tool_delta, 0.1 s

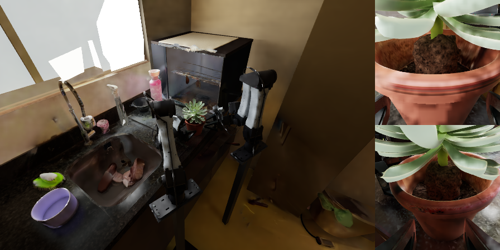R 112 593 765, -98 21 2, 3 3 100, 49. L 12 610 750, 84 5 54, 54 -3 -84, 96. Camera 661, 0 62 79, 100 0 0

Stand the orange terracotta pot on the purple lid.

R500506502496500498499 L500496507503500501501
